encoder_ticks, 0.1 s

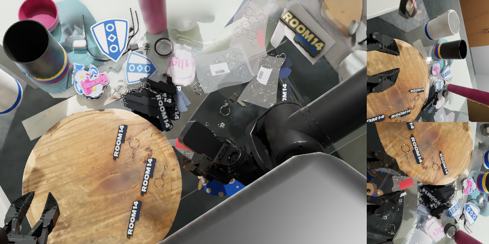R joints -43 -43 110 -112 -79 6 -54, 241 -64 50, 43 23 -87, 48 -88 0, 38. L joints 43 51 0 -117 29 13 -8, 303 266 124, 63 -40 -67, -54 -84 0, 32. Camera 158 5 972, 16 -9 -98, -49 -87 0
1555,1558,3304,775,1151,2111,1436,38,2541,2624,2044,718,2378,2199,1958,32

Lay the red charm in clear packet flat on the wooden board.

1534,1644,3296,806,1134,2162,1431,31,2541,2624,2044,718,2378,2199,1958,34
